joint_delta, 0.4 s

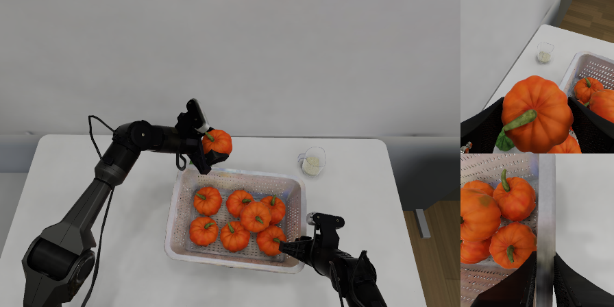R joints 10 66 -39 15 39 9, 263 -223 178, 49 23 -84, -6 -95 -29, 14. L joints -21 118 -115 -42 57 54, 463 -11 286, 32 -72 -62, -91 -42 2, 72. Camera 29 -49 1002, 50 1 -87, 4 -100 2

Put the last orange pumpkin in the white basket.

R500500500500500500486 L468396662484472549459
